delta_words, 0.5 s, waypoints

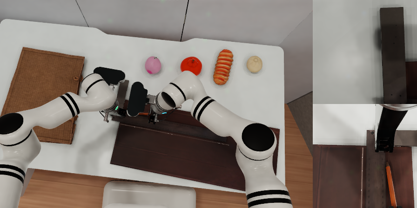R -20 904 191, -20 98 3, 17 0 99, 7. L -151 948 198, 0 100 1, 98 1 -19, 32. Camera 971, 0 97 24, 100 0 0

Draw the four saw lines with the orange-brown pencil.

R right 1 down 5 tipaway 0 close 7 L right 0 close 32
